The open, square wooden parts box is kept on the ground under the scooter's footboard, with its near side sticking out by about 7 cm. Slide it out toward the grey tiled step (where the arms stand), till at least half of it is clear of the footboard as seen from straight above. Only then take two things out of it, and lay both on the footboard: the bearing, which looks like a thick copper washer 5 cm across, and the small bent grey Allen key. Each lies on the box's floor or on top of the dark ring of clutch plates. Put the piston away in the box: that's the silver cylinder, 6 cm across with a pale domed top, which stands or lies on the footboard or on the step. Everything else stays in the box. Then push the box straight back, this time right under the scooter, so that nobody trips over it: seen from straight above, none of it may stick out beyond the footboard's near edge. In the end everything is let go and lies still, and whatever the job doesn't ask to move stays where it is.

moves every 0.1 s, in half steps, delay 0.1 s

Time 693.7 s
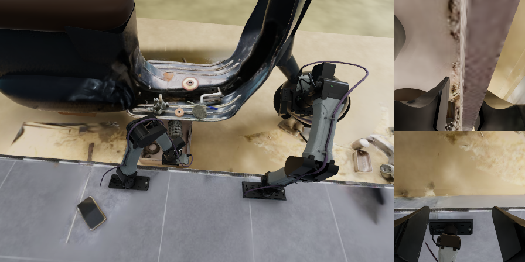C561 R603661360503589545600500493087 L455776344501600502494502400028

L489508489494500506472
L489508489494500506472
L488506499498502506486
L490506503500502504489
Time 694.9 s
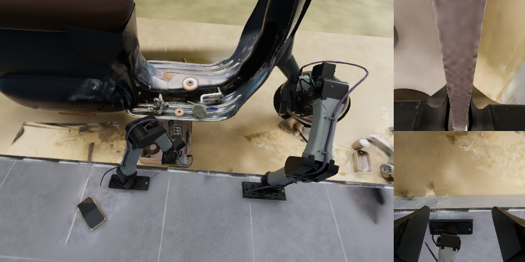C561 R603661360503589545600500493087 L456773343501600502495502400012

L534418678580490494490
L536410702588488494490
L538388736604486491490
L542368764618482490490
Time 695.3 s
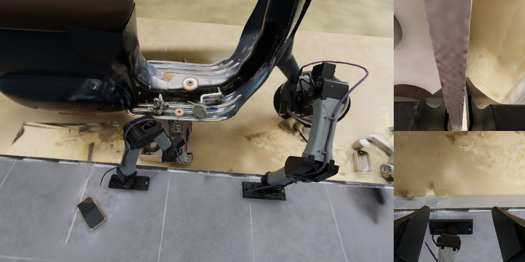C561 R603661360503589545600500493087 L456773348502600508496508400014

L544350782628478489490
L546334792633474487486
L544320794635472487483
L542306792637470486480
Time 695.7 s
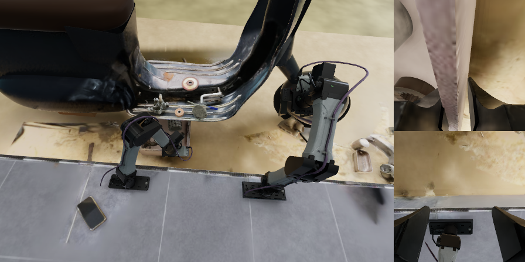C561 R603661360503589545600500493087 L456771362503597525499525403024

L537302778633470487477
L532300764631470487475
L531308742621470488472
L528312725615470488471
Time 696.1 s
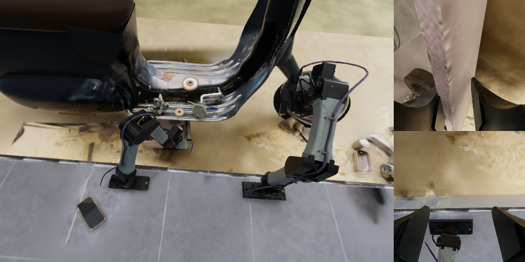C561 R603661360503589545600500493087 L457767375505591541502541409032

L528328703603472489469
L527342687597474489469
L526364673588476492468
L525384661580478492490
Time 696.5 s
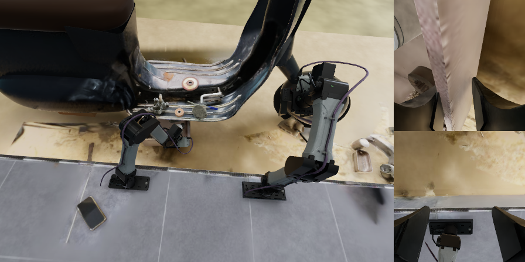C561 R603661360503589545600500493087 L457767377505590544503544410033

L519420627562486498490
L514454593542494503490
L501486550521502509470
L490516505499510514471
